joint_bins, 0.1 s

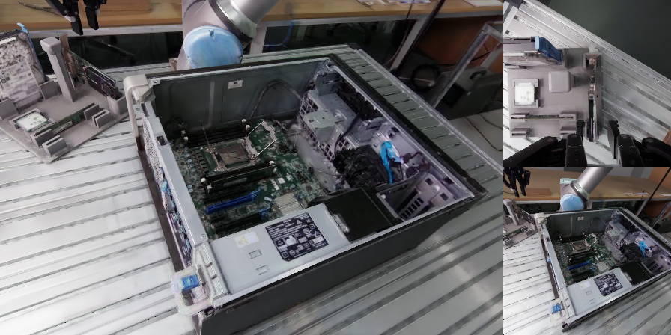R joints -15 -126 135 -100 -91 -136, 62 -270 186, -4 -3 -100, -52 85 0, 29. Camera 720 -272 494, -55 38 -75, 42 89 15

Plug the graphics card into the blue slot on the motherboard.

128 129 132 122 128 128 83
